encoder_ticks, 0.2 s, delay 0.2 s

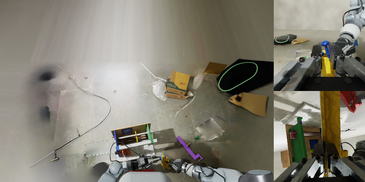R joints -19 23 -87 91 -128 -34 9, 276 -169 157, 36 79 -49, -86 49 14, 5. L joints 74 -73 -3 -79 -15 -32 53, 278 -114 259, 23 -97 10, -97 -23 1, 13. Camera 41 14 1564, 50 2 -87, 1 -100 -2
1836,2314,1053,3084,586,1661,2150,5,2888,1219,2017,1145,1874,1679,2653,13

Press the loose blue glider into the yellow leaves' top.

1836,2313,1053,3084,587,1661,2150,0,2853,1217,2042,1146,1869,1700,2631,0
